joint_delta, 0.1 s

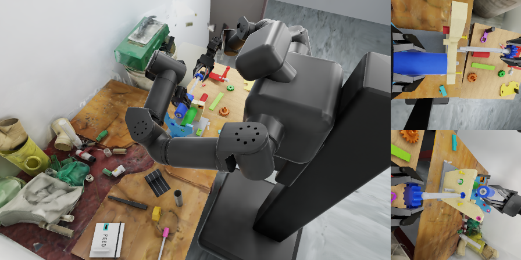R joints 114 -130 -45 -37 -88 -71 71, 410 -339 134, 6 87 -48, 97 7 24, 44. L joints -73 10 -74 -97 37 89 -49, 361 -80 205, -24 -28 -93, -96 -7 26, 44. Camera -1 540 1028, 25 -52 -82, -90 -44 0

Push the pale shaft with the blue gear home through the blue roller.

R500500500500500499500456 L504501496502495493504456
